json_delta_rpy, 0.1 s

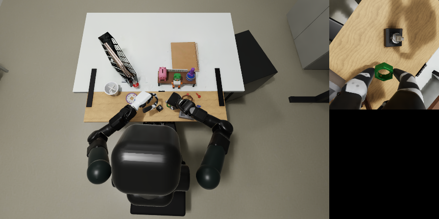R 424 -58 65, 17 24 -96, 71 64 28, 27, tips 7 49 211, 14 91 203, -3 55 138, -25 64 135, -47 75 136. L 432 13 123, 6 -93 -36, 95 -6 30, 0, tips 10 68 195, 17 122 182, 25 88 133, 47 96 126, 69 107 120. Camera 31 -35 1120, 32 0 -95, 4 -100 1

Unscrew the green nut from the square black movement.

{"right": {"position": {"x": 0.1, "y": -8.0, "z": -8.9}, "rotation": {"roll": -6.3, "pitch": 0.7, "yaw": 1.1}, "grip": 0.00}}
